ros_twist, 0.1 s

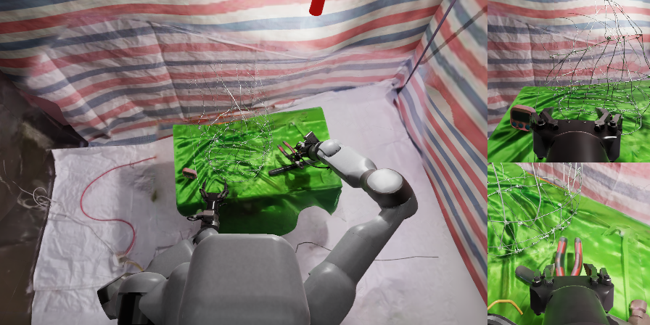R 621 -257 72, 37 38 -85, 71 -70 0, 62. L 467 101 96, 96 -3 -28, -3 -100 0, 86. Camera 67 -32 1264, 38 0 -92, 1 -100 0

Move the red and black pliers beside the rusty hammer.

right_twist: {linear: {x: -0.147, y: 0.020, z: -0.002}, angular: {x: 0.04, y: 0.00, z: 0.74}}
right_gripper: {position: 0.020}
left_twist: {linear: {x: 0.012, y: -0.016, z: -0.001}, angular: {x: 0.00, y: 0.00, z: 0.00}}
left_gripper: {position: 0.088}
